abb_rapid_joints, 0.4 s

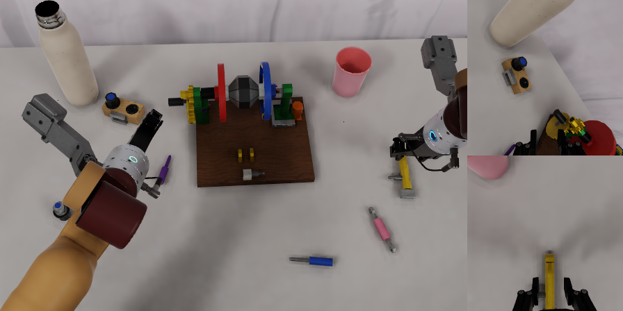R joints 69 34 -71 -59 117 55 -50, 586 -283 45, 29 -3 -96, -12 -99 0, 31. L joints -37 29 40 -87 -106 -4 50, 634 152 102, 81 -9 -57, 42 -60 68, 27. Camera 172 42 774, 51 -3 -86, -6 -100 0
T_ROB_R: MoveAbsJ [69.4,34.4,-71.5,-59.2,117.4,54.9,-50.4], vmax, fine, tool0;
T_ROB_R: g_MoveTo 31.5;
T_ROB_L: MoveAbsJ [-37.1,28.6,39.8,-87.0,-105.9,-3.8,50.1], vmax, fine, tool0;
T_ROB_L: g_MoveTo 26.9;

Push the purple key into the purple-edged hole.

T_ROB_R: MoveAbsJ [71.4,34.7,-75.6,-59.1,119.3,53.5,-49.2], vmax, fine, tool0;
T_ROB_R: g_MoveTo 32.1;
T_ROB_L: MoveAbsJ [-35.3,36.3,44.8,-93.8,-101.8,4.5,47.9], vmax, fine, tool0;
T_ROB_L: g_MoveTo 27.7;
